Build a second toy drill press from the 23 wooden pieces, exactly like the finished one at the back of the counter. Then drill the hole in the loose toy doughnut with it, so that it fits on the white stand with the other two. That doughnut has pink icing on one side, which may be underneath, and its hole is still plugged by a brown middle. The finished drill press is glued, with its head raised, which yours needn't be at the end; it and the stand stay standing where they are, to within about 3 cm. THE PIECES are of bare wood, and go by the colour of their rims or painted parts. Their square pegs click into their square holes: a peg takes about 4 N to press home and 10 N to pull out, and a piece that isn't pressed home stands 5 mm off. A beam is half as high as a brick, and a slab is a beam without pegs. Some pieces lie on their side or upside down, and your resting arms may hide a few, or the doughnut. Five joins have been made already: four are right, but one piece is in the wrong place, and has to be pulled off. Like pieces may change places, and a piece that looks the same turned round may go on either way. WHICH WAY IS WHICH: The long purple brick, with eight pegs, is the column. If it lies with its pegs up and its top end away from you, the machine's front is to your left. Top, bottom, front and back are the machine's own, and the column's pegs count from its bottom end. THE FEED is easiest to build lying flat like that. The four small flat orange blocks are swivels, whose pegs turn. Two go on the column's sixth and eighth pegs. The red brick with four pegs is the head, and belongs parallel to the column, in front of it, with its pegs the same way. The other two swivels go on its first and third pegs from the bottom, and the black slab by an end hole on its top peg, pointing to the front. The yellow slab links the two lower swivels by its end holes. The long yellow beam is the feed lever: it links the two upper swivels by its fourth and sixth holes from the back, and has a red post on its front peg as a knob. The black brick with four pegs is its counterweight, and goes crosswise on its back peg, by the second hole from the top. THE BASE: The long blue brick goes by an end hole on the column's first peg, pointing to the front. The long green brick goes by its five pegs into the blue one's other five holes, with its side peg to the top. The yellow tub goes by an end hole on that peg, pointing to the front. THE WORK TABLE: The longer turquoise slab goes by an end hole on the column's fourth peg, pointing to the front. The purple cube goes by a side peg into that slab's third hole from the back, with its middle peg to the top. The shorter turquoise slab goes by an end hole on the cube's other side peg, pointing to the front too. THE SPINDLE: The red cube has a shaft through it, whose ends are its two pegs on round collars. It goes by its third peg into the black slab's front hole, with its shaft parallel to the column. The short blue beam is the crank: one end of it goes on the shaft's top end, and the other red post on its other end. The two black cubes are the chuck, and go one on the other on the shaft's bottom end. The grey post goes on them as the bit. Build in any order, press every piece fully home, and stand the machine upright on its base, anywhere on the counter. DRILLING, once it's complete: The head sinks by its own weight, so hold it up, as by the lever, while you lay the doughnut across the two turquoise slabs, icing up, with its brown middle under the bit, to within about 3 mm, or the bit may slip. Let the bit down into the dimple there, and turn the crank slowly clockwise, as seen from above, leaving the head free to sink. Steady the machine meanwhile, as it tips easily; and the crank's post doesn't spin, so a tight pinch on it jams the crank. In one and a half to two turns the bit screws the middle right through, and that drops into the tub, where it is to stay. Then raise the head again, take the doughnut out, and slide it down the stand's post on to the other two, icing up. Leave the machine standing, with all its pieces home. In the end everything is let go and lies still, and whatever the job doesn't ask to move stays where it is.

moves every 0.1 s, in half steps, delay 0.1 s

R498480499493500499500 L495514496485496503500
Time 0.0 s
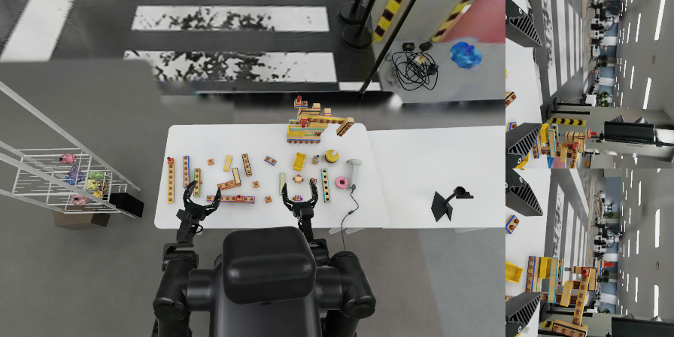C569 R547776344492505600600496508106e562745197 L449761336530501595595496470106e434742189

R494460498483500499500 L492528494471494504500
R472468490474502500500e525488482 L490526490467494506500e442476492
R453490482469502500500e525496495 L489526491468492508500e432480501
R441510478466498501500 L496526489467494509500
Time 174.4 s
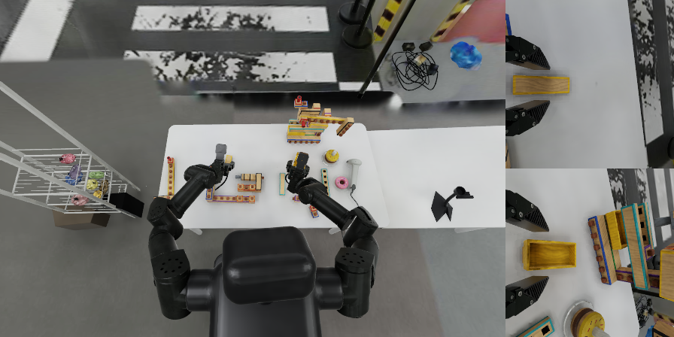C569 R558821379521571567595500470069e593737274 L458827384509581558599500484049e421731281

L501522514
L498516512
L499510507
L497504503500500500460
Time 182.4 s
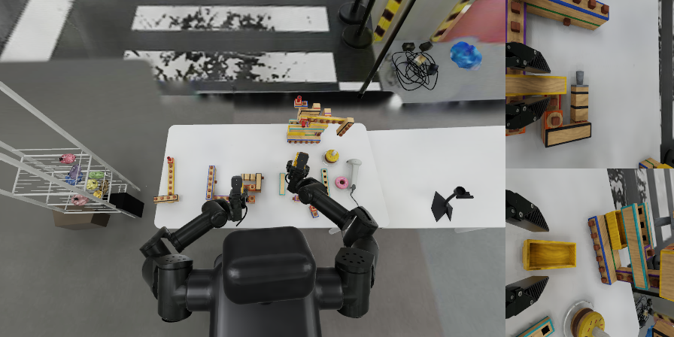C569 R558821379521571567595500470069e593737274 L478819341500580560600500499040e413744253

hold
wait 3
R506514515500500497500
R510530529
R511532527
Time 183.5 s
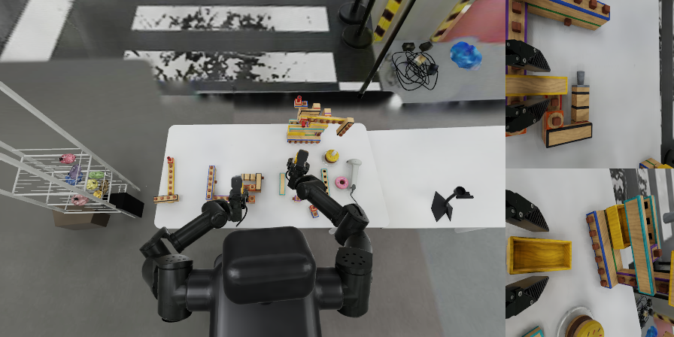C569 R560828386522571567595500470069e585737278 L478820341500580560600500499042e412744253

R505510509
R502504504500500500460
R500502500500500500460
R500502500500500500460
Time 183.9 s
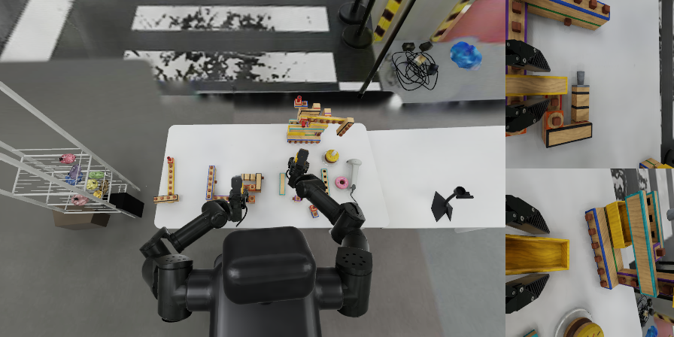C569 R561830388522571567595499469057e582737280 L478820341500580560600500499042e412744253

R500502500500500500460
R500500500500500500460
R498500499500500500460
R495488483 L500480487
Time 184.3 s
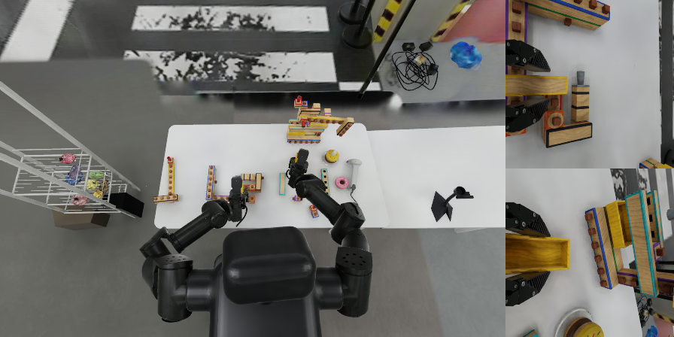C569 R561830388522571567595499469051e583737279 L478820341500580560600500499042e412744252

R494476467500502500490 L500460472
R497480446499508502490 L474458479497498500500
R499486432499512502490 L446466490
R498494439499510502490 L441474503
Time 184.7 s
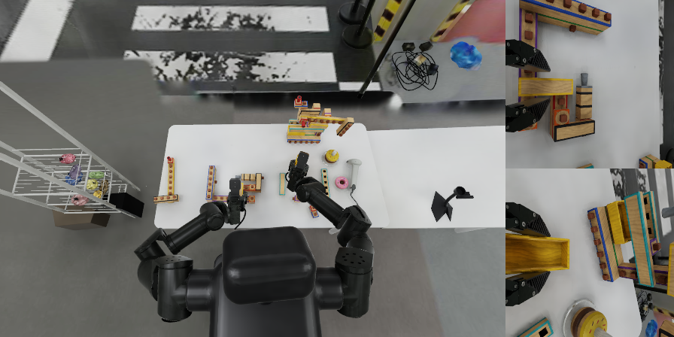C569 R561826380525571566594499465051e588738275 L475813336500581558600500499042e408742251

R497496443500510503490 L442488507497498500507
R501494444502510501490e516516459 L435496514496498499507
R501496442500510500490 L421496524499496502505
R502500463499508502490 L451496516
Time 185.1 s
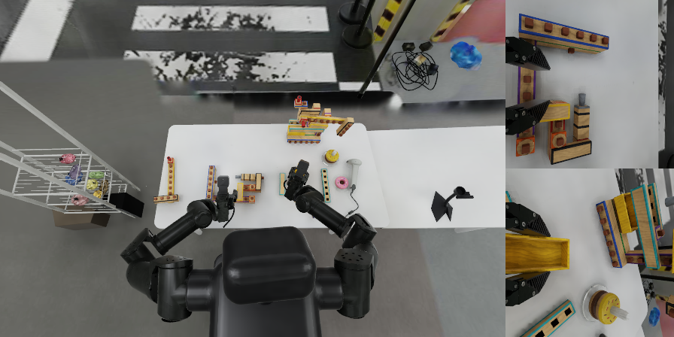C569 R561824369530570564591499458051e593740268 L462811337500582557600500501047e400736249

R500500474 L453496513499498502500
R506500474500506500490 L441498516496498499500
R505504465500508500490 L419496524e474476491
R499504479 L446494518e486488491
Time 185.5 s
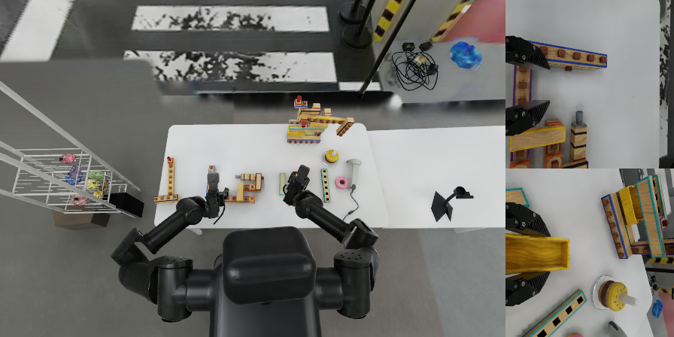C569 R562825362532571563589500454051e594742264 L451811340500583555600500502048e395732248

R499510492 L450498511499496502500
R501514498 L440500513497496500500
R501520498 L421498521
R501514496 L449496515499498502500
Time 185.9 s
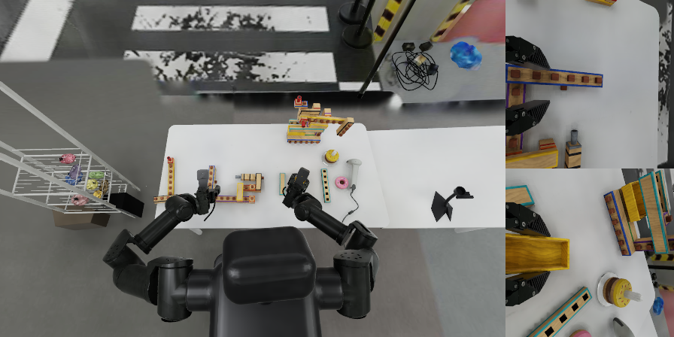C569 R562827361533571563588500453051e593743263 L440811342498584554600500503048e391728247

R503506497 L449496515497498500500
L439498518496498499500
L417496523497494503500
L451494516
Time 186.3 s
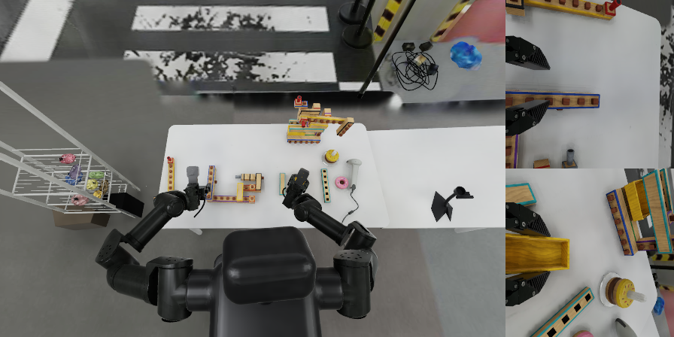C569 R562828360533571562588500453051e593743263 L429812345498585552600500504048e388723247

L453496513
L441498516498498499500
L418498521497496500500
L448496517
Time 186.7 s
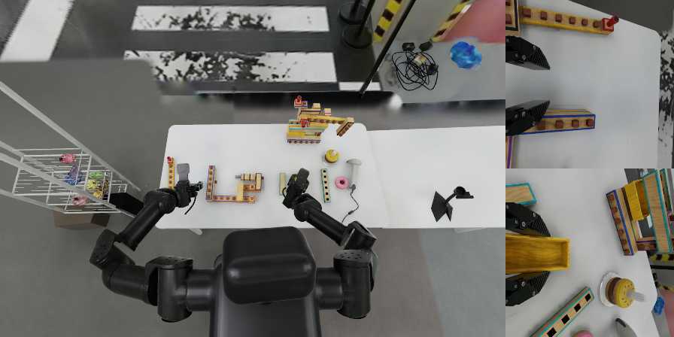C569 R562828360533571562588500453051e593743263 L418812347498586551600499506048e385720247

L449496515499496502500
L441500516
L421500521497496503500
L447498514
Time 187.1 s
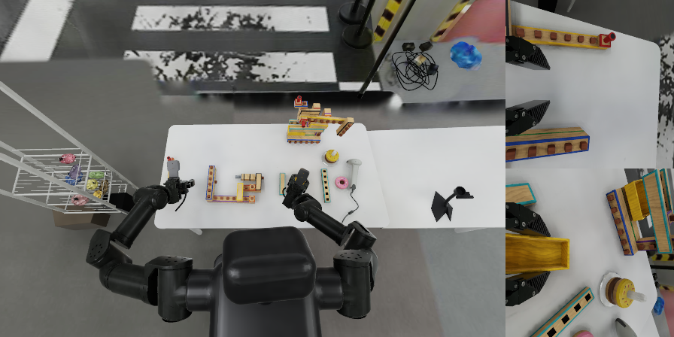C569 R562828360533571562588500453051e593743263 L407812350497587549600500507048e384717248

L452498515498496499500
L441506516
L421508518497496503500e506504515
L451504509e507508511
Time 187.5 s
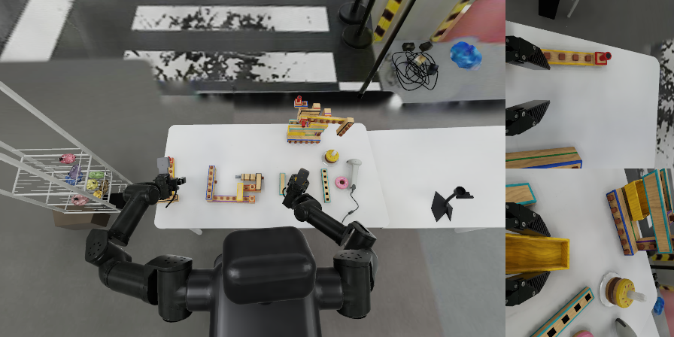C569 R562828360533571562588500453051e593743263 L395813353496588548600500508048e384716251

L462510515498496499500
L456520519
L449524515497496500500
L470516509
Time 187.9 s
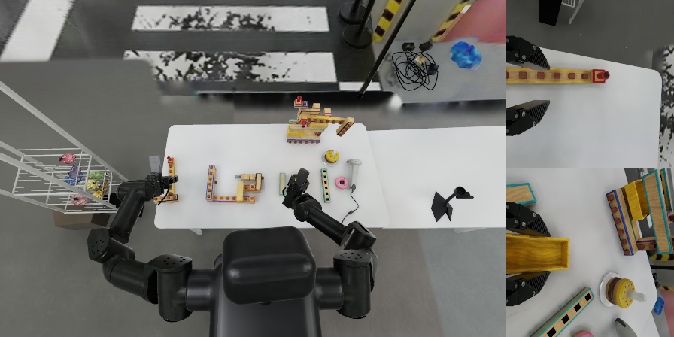C569 R562828360533571562588500453051e593743263 L385816355495588547600501510048e386718254

L486518511
L490522512
L496522512498498499500
L494516511
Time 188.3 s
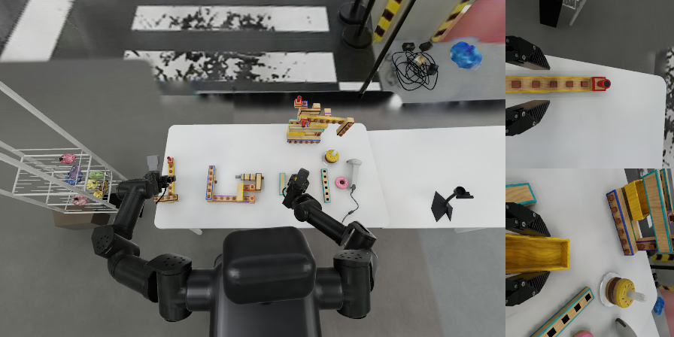C569 R562828360533571562588500453051e593743263 L381821357494589546599501511048e388719257

L497510510
L498510506
L501510508
L502512510
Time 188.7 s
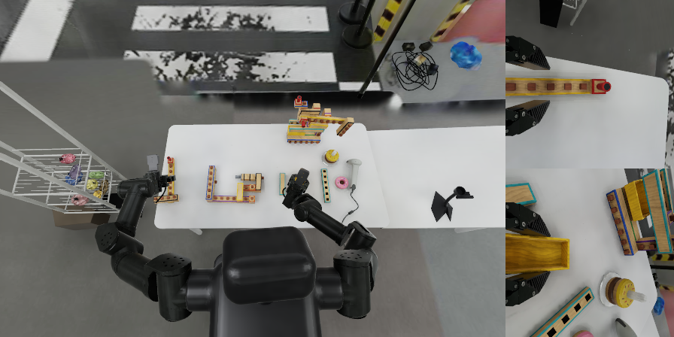C569 R562828360533571562588500453051e593743263 L380823358494589545599501511048e390721260

L502512510
L501508508
L502504504
hold
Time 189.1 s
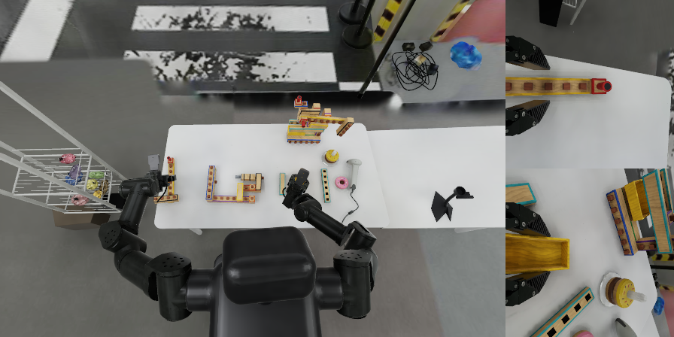C569 R562828360533571562588500453051e593743263 L380825359494589545599501511048e392722261

hold
hold
R500504500498502499490 L502508510
R500508500 L503518518
R499506502 L503526518
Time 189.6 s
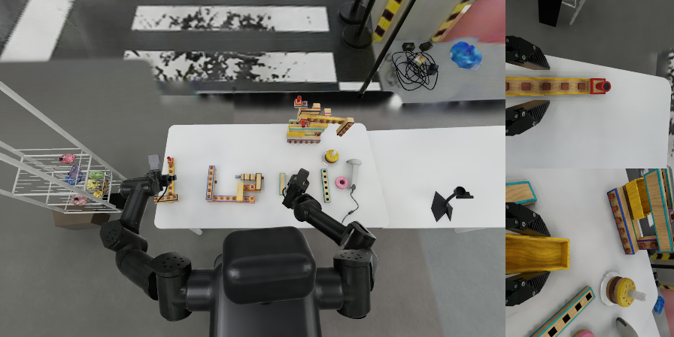C569 R562829360534571562588499453051e592743263 L380826361494589546599501511048e393722263

R500504503 L499528517
R499500502500500500514 L497520510
R497500500500500500513 L499512507
R497498500500500500511 L499504504498500499460
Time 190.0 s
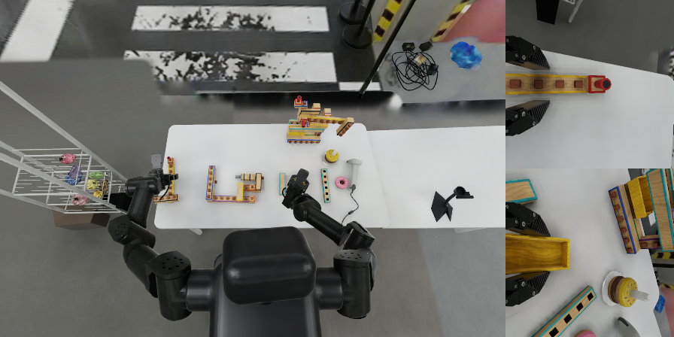C569 R562830360534571561588499452055e591744263 L380831363494589545599500511048e398724268

R497498500500500500505 L502502501498500499460
L499498502500500500461
L500500500500500500470
L500500500500500500470
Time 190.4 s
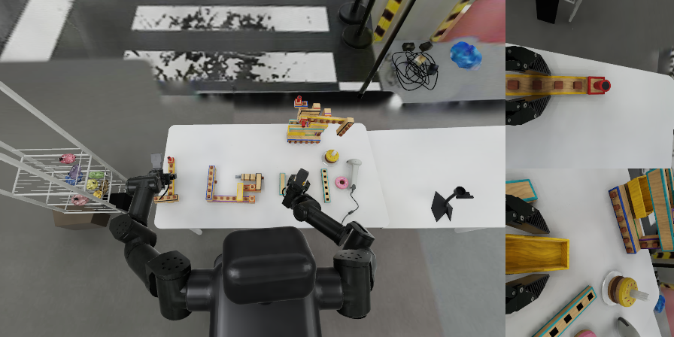C569 R562830360534571561588499452063e592744263 L380831364495589545599500511031e398724269

L498500499500500500470
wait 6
R500482500 L500476500
R499462502 L500452500
R512462502496496502500 L507434503
R522470502491492505500 L522430502
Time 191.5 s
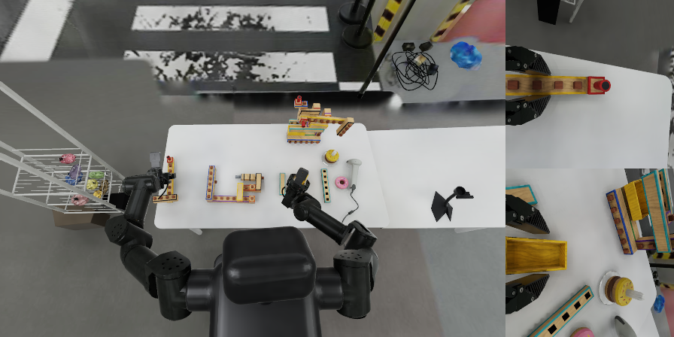C569 R561825359534572561588498453063e594742263 L381826363495589545599500511031e395722266

R527476504490492502500 L526440500
R530482504490490502486 L539456496502504501490
R534490499486486504486 L557470490
R546490501485486503489 L571476486
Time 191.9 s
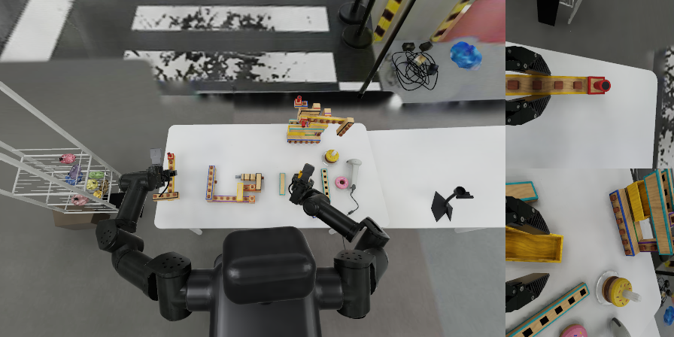C569 R566822359527578556592497460057e602737264 L387815362495589545599501510031e390719261

R544488503485488503495 L570482487500504500490
R542488503485488503500 L567486487
R542490503486488504500 L571488486e510524485
R544490503486488504500 L575490487501502498490e514528486
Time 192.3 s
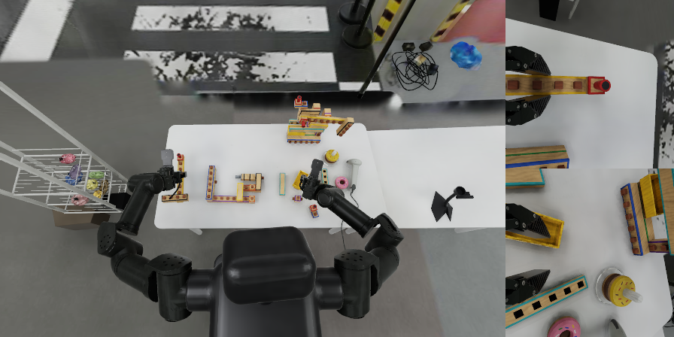C569 R573821358519585548595496470049e610729266 L401812359495589545600501509031e390721258

R548492501485488503500 L577490488500504497490
R547492502485488503500 L573492487
R546492504485488503500 L573492490
R546494501482488503500 L575494487501502498490
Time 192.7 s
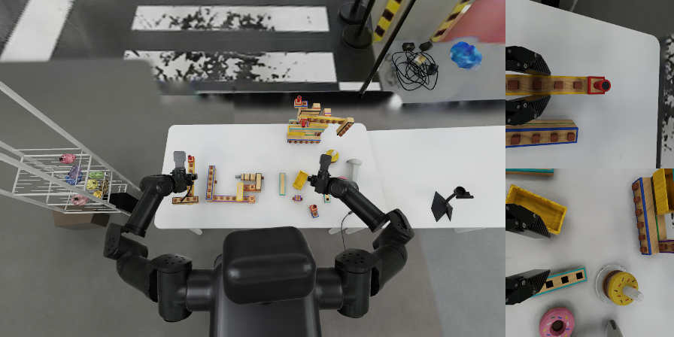C569 R581821357511591539598496481049e614723269 L416810356496589545600501507031e393726256

R546496501482488503500 L574492488
R547496502485488503500 L574494488501504498490
R547498502485488503500e493486525 L576494489
R547500499485488503500e486488530 L574496485
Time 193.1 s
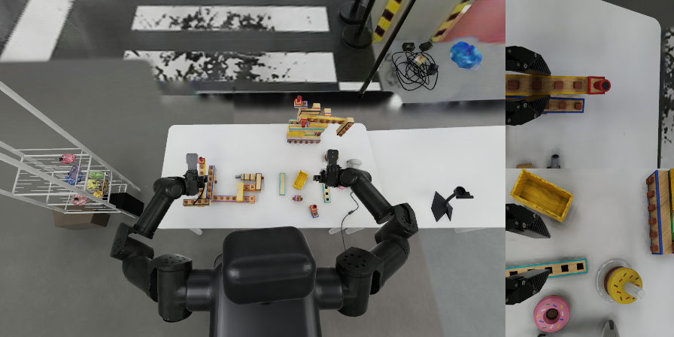C569 R589820356505596528600497492049e614718274 L430809354497589545600501506031e397730256

R532510505486492504500 L577498485500504500490
R525516507486492501500 L577498485
R519522502485490503500 L577498485e540534499
R513518506492494501500 L577498485e542534498
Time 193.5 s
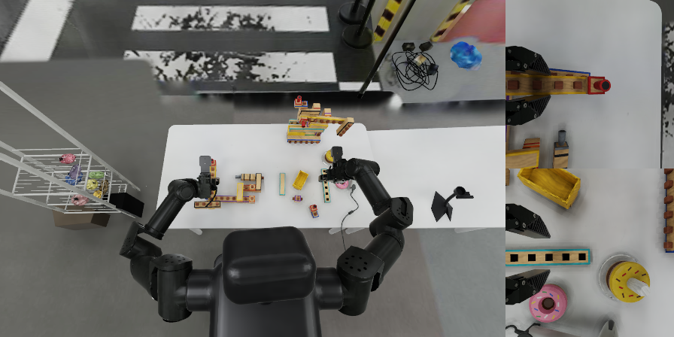C569 R594823356500598517600500501049e610716281 L445809351497589545600501504031e402735257

R511518506 L577498485500502497490
R502520501 L573496487501504498490
R503512500 L577498485
R503504500 L575498484
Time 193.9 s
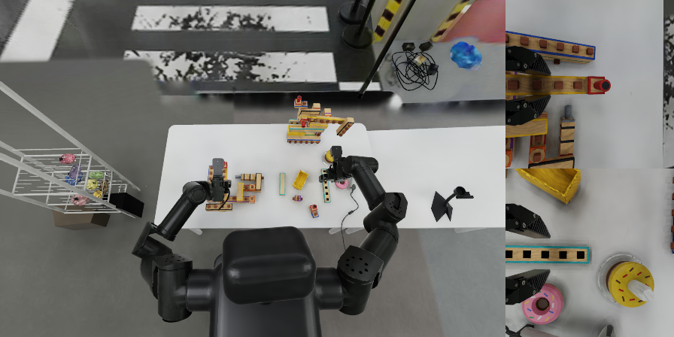C569 R595827357500599515600500502049e606716285 L459808348498589546600501503031e410741257

L577498485500504500490
L574500485
L577500485
L575500487498502499490
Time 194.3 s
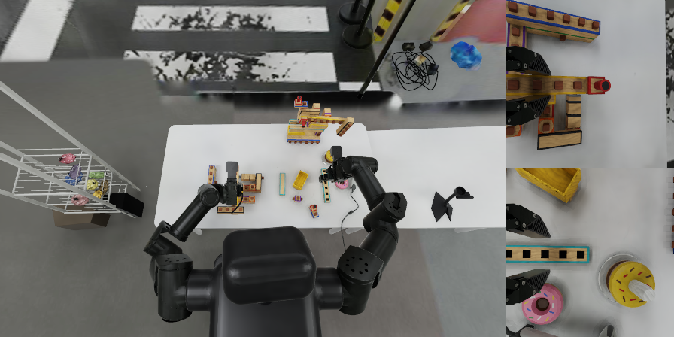C569 R596827357500599515600500502049e605716285 L474808344499589546600501501031e418745258

L573504487
L562504491500502500490
L552504490
L533502494
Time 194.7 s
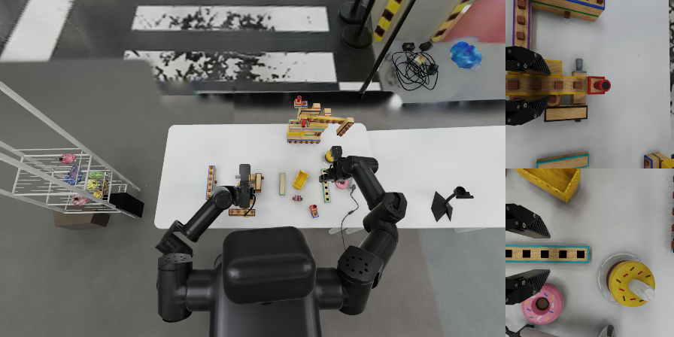C569 R596827357500599515600500502049e605716285 L488809342500589545600501500031e427748259

L524508496
L520514498502502501490
L519516495
L515514497
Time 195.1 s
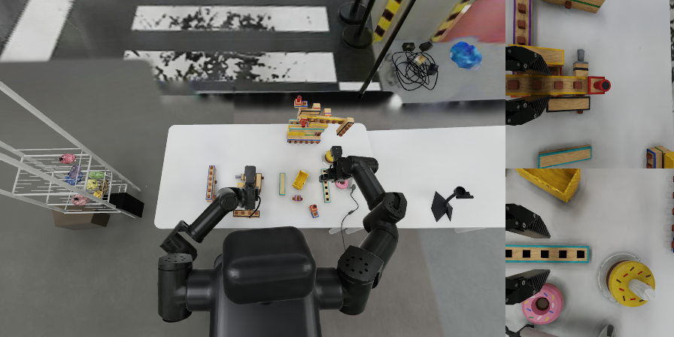C569 R596827357500599515600500502049e605716285 L492811341499589546600501499031e430749260

L510508498
L506510499
L504512501
L503514500
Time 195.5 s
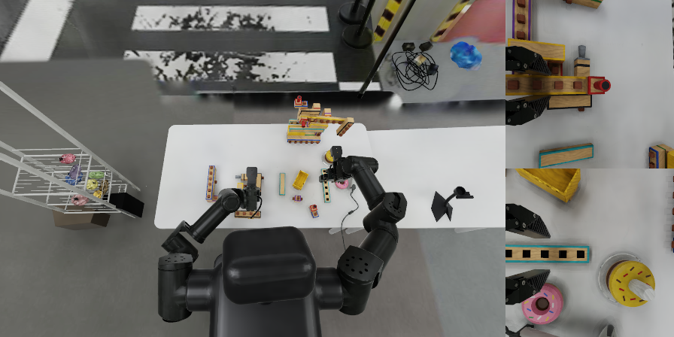C569 R596827357500599515600500502049e605716285 L494813341500589546600501499031e431749260

L504514498e492496506
L503510497e491494508
hold
hold
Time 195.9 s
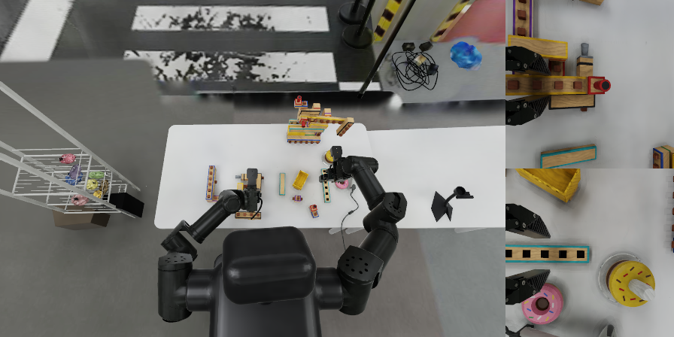C569 R596827357500599515600500502049e605716285 L494816340500589545600501499031e430748260

hold
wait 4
L499502502
L497504503500500497490
L496504502
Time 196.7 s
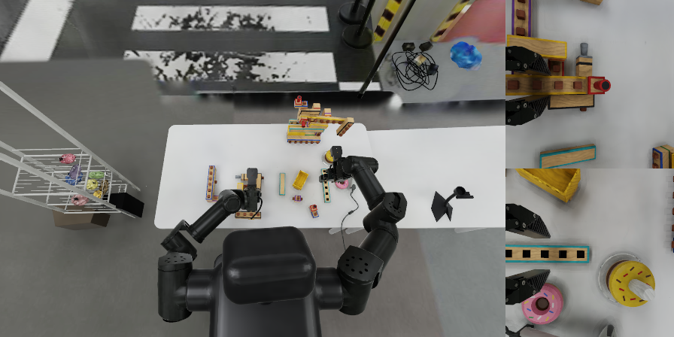C569 R596827357500599515600500502049e605716285 L494816340500589546600500498031e430748260

L496506499
L498506499
L498504499
L498504499
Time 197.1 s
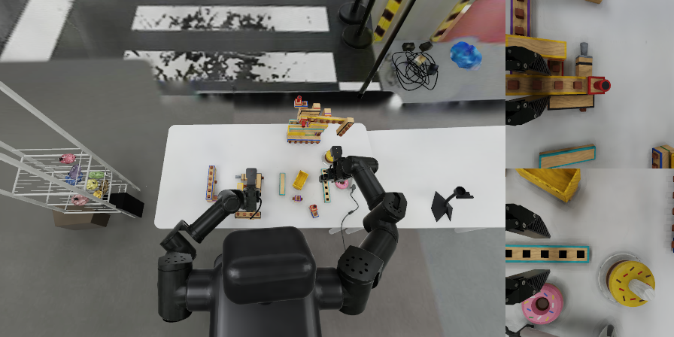C569 R596827357500599515600500502049e605716285 L494817341501589546600500499031e430748260

L500506500
L498506499e495494509
L500504497e495494509
L499504502
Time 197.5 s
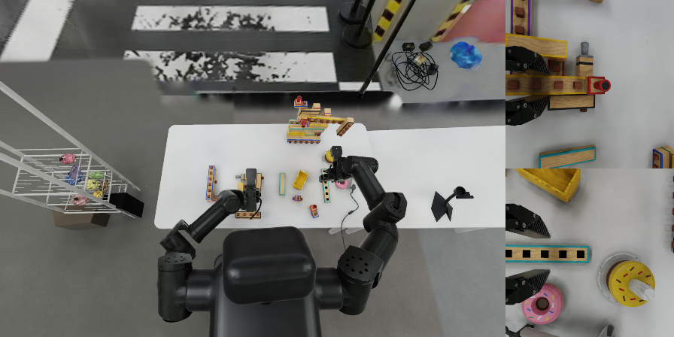C569 R596827357500599515600500502049e605716285 L494817341501589546600499499031e429748261

L502504501
L502504501
L500504503
hold
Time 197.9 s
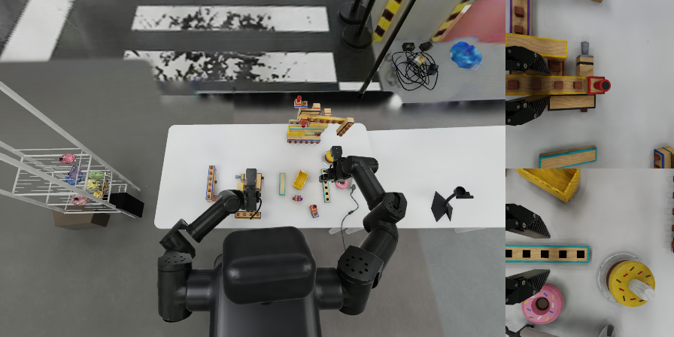C569 R596827357500599515600500502049e605716285 L494818341501589545600500499031e429748261

hold
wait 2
L498506499499500502490
L497512497
L497510497
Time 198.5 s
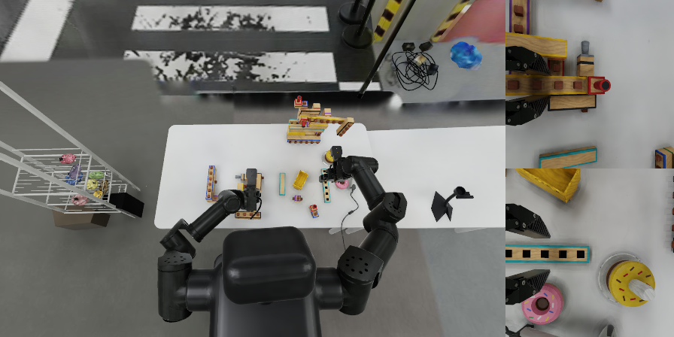C569 R596827357500599515600500502049e605716285 L494819341501589545600500499031e429748261

L497512495
L495516493
L495516493497500500490
L495514491
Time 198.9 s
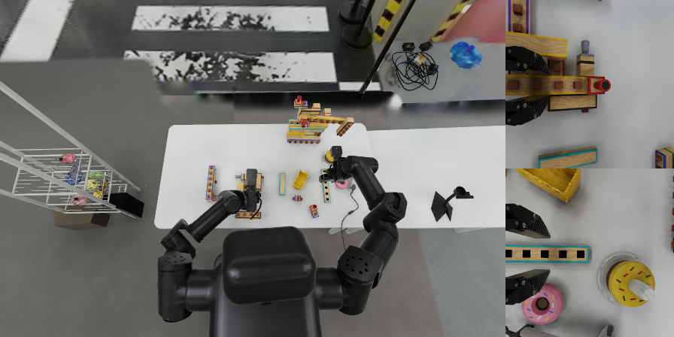C569 R596827357500599515600500502049e605716285 L494820341501589546600500499031e429748261

L493514489496500502490
L493516489
L493514489
L500500500500500500490
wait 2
L500504497
L500502497
L498502499
L500504497
L498502499
L498502499
L498502499500500500514
L498502499500500500514
L498502499500500500511
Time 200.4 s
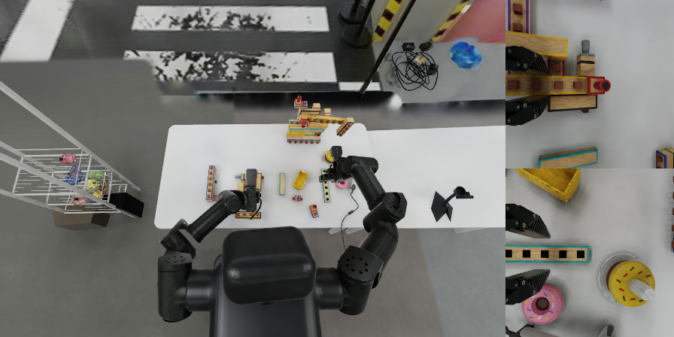C569 R596827357500599515600500502049e605716285 L494820341501589545600500499035e429748261

L500502497500500500505
hold
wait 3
R499510502
R500520503502502501500
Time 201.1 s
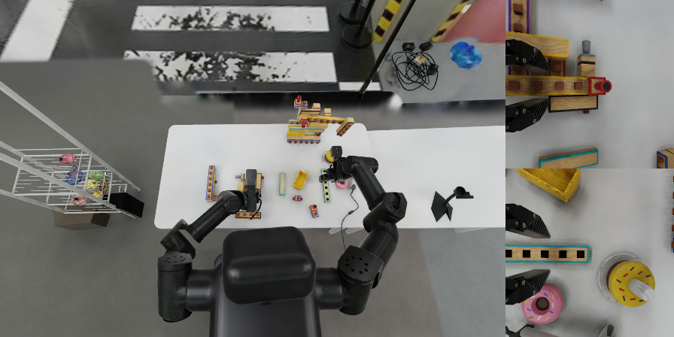C569 R596827357500599515600500502049e605717285 L494820341501589545600500499042e429748261

R497526503
R500528500
R498522499
R500514500
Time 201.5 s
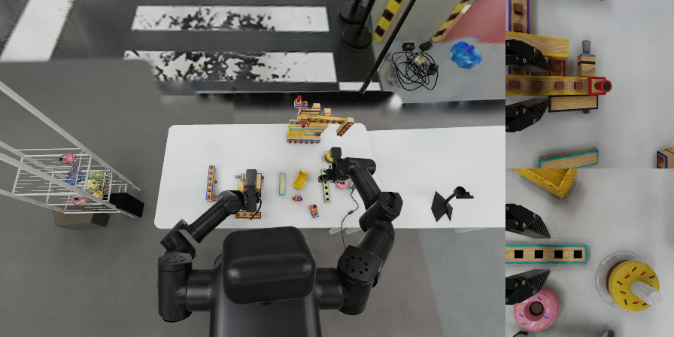C569 R596832358499599516600500501049e602718286 L494820341501589545600500499042e429748261

R500506500498500499460
R499502502500500500460
R499500502500500500460
R500500500500500500470
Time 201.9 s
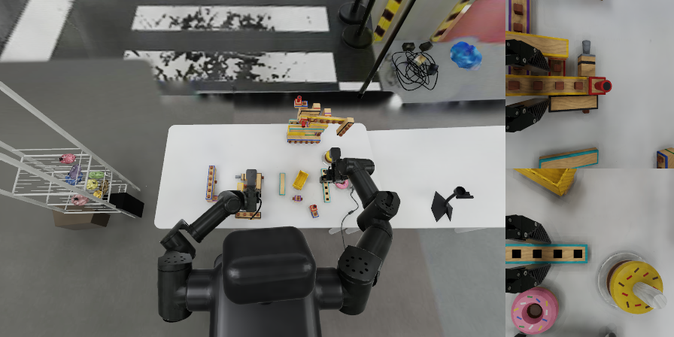C569 R596833358500599516600500501031e601719287 L494820341501589545600500499042e429748261

R501500498500500500469
R500500500500500500469
R492480501500500503490 L500480490
R483460499501500508490 L500462482
R460458501503500518490 L497462485500500490500
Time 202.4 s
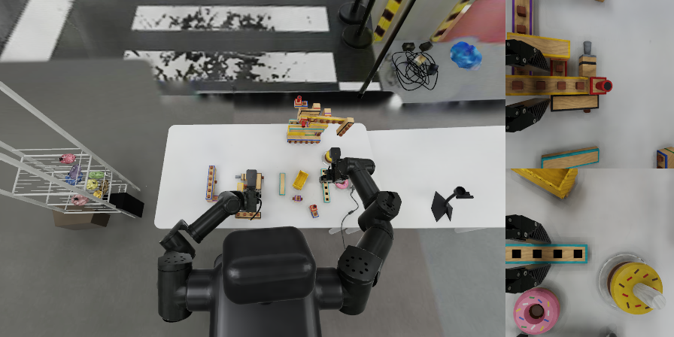C569 R594831357498599515600502501031e602718286 L494818339501589545600500499042e428748260

R442466499504502524490 L490470490500500482500
R440478495502502523490 L484478492498500483500
R441478496502502523490 L483480496501500480507
R434476498503502525490 L481482495500500474507
